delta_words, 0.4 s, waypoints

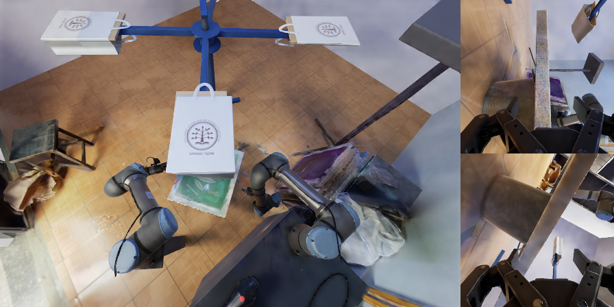R 131 1414 316, -92 2 39, -19 -89 -41, 88. L -442 1422 516, 96 4 28, 4 -100 1, 87. Camera 1654, 2 91 41, 100 -2 0

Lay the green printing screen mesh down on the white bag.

R left 57 down 9 away 17 tipnear 25 ccw 3 tipleft 10 L right 55 down 3 away 11 cw 2 open 1
